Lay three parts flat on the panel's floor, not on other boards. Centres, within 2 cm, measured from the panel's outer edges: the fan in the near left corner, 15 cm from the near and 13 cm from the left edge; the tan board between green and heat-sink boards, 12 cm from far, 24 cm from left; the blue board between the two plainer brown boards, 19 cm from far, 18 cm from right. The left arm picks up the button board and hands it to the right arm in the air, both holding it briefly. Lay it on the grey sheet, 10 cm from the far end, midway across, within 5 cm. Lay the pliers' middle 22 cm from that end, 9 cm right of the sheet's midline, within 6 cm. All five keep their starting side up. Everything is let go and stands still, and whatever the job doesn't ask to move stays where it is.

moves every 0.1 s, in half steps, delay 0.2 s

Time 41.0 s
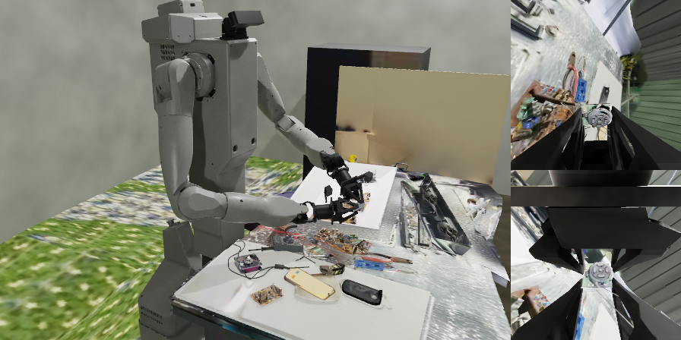C520 R595677632599490497490421439043e442655598 L599675633538554425489422439045e536640775 E500568

R500498500500500500493
R500498500500500500493
hold
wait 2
L500498500502500499525
L500498500502500499525
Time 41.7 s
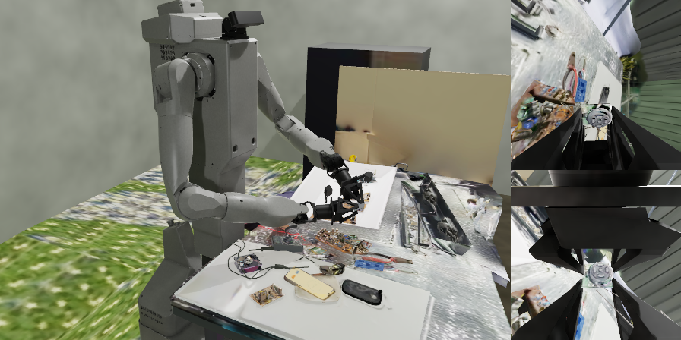C520 R595677632599490497490421439043e442655598 L599675633538554425490422439045e536640775 E500568

L500498500500500500523
L500496500500500500505
hold
hold
hold
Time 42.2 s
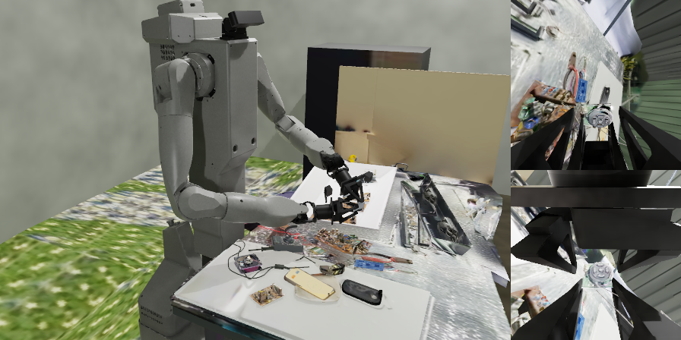C520 R595677632599490497490421439043e442655598 L599675634538554425489422438069e536640776 E500568

L489482520500500500514
L480468541498500501514
R499498471504502502490 L463464555500504500515
R500498444508504504490 L463470560502506496508
R500502422512504506490 L464484535504512495500
R498506416515504507490 L465492512503516493500
